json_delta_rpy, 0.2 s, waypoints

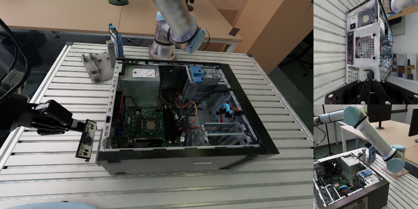R 573 -264 167, -1 85 -53, 0 53 85, 0. Camera 734 -124 485, -59 11 -80, 5 99 10

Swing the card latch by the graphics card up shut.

{"arm": {"position": {"x": 0.0, "y": 1.7, "z": 3.2}, "rotation": {"roll": -0.1, "pitch": 0.0, "yaw": 0.0}}}
